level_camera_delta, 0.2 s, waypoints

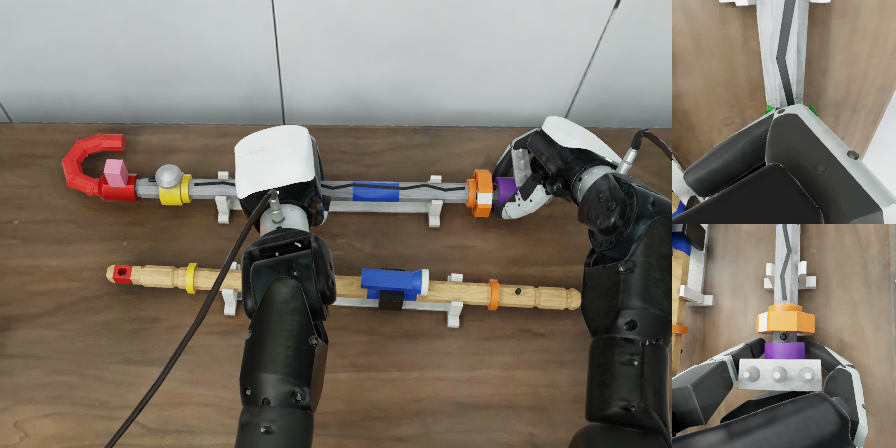R 193 812 456, -47 87 -13, 0 14 99, 35, tips -5 128 181, -7 181 177, -16 123 109, -30 128 112, -51 130 118. L -19 811 460, 34 93 14, 4 -16 99, 21, tips 45 142 166, 43 181 163, 39 129 100, 54 130 101, 76 130 103. Camera 844, 0 89 46, 100 0 0

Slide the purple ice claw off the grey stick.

R504501500507502502465t500500500m500500500 L497501500501501500479t500500500i500500500
